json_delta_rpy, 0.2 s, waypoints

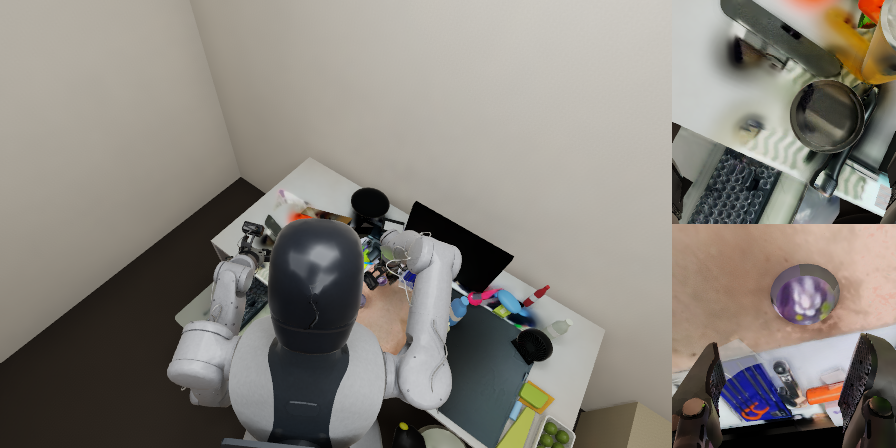R 468 -230 63, -1 0 -100, 80 60 0, 74. L 459 241 231, 80 -12 -58, -16 -99 -2, 121. Camera -171 -49 1332, 57 3 -82, 9 -100 3

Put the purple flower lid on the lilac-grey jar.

{"right": {"position": {"x": 5.0, "y": 7.6, "z": -2.2}, "rotation": {"roll": 0.4, "pitch": -0.2, "yaw": 1.5}}}
